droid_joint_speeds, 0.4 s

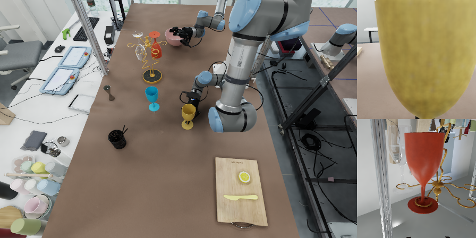R joints 15 -81 111 -149 312 -5, 450 -163 267, 74 59 33, -62 78 -1, 46. L joints -14 -113 -97 -41 -70 -162, 329 467 37, 26 90 -34, 96 -28 0, 14. Camera 375 1109 1021, 1 -56 -83, -100 -3 1

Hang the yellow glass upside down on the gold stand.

[0.00, 0.00, 0.00, 0.00, 0.00, 0.00, 0.48, -0.05, 0.05, -0.44, 0.37, 0.01, 0.48, 1.00]
